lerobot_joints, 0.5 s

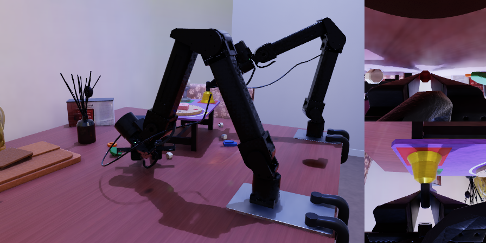R joints 24 80 54 -7 7 5, 391 -155 184, 82 22 -53, -27 96 0, 15. L joints 6 116 47 20 49 40, 409 227 12, 52 -69 -50, 80 61 -1, 17. Camera -182 944 362, 52 -81 -25, -84 -54 0
{"right_j1.pos": 23.8, "right_j2.pos": 79.6, "right_j3.pos": 54.4, "right_j4.pos": -7.2, "right_j5.pos": 7.4, "right_j6.pos": 4.6, "right_grip.pos": 17, "left_j1.pos": 5.9, "left_j2.pos": 116.2, "left_j3.pos": 46.7, "left_j4.pos": 20.1, "left_j5.pos": 49.2, "left_j6.pos": 39.7, "left_grip.pos": 20}

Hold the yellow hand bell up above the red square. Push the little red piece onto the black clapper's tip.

{"right_j1.pos": 24.0, "right_j2.pos": 78.0, "right_j3.pos": 68.5, "right_j4.pos": -25.4, "right_j5.pos": -0.7, "right_j6.pos": 10.1, "right_grip.pos": 0, "left_j1.pos": 2.4, "left_j2.pos": 96.7, "left_j3.pos": 39.1, "left_j4.pos": 15.6, "left_j5.pos": 39.1, "left_j6.pos": 40.3, "left_grip.pos": 0}
